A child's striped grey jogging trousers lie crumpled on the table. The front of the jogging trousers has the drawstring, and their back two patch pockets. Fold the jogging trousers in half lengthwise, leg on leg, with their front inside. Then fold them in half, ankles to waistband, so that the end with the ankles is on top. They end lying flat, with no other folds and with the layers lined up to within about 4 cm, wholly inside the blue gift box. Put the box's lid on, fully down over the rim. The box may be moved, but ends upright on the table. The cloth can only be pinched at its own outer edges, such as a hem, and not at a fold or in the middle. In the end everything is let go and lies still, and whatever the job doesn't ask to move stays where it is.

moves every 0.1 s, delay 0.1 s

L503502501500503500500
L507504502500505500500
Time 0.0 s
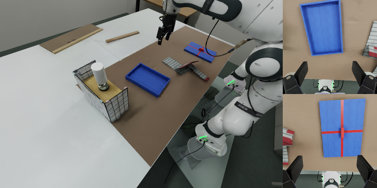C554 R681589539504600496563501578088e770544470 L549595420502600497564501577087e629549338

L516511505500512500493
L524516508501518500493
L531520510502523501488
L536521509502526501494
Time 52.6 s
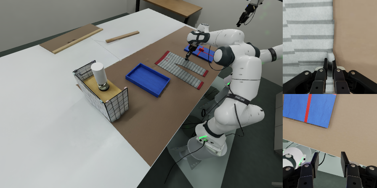C554 R753598547499600500536500593040e801549440 L645677502499600500559500581011e645580385

L500504497
L501503497
L501503497
L501503497
L501503497
L501503497
L501503497
L501503497
L501503497
L500497497
L500491496
L498474494
L497457492
L492440485499501499490
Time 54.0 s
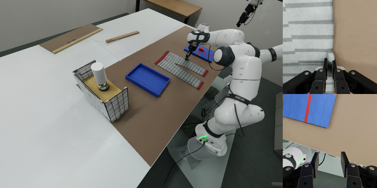C554 R753598547499600500536500593040e801549440 L645676502499600501559500581011e645579384

L488427477
L482424467500502498490
L479427460502503496490
L478437450504503493490
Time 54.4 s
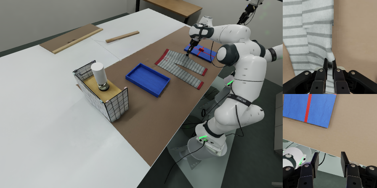C554 R753598547499600500536500593040e801549439 L639658500498600503559498581011e644572378

L477445441506503491490
L479456439508504490490
L481464440510504490490
L487472446510504491490
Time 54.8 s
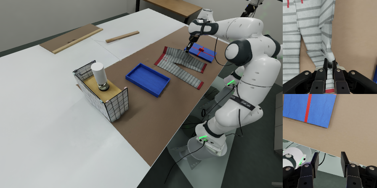C554 R753598547499600500536500593040e801549439 L630647491505600508559490580011e641561367

L488479446510503491490
L487482447511503492490
L489485451511503493490
L487488450512503493490
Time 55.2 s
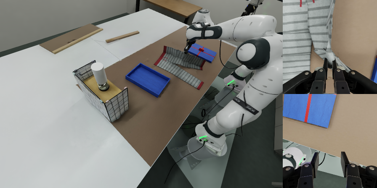C554 R753598547499600500536500593040e801549439 L623644479513598517558478578011e641553353

L486491449512503492490
L487493453511503493490
L485497453512502494490
L484500454513502494490
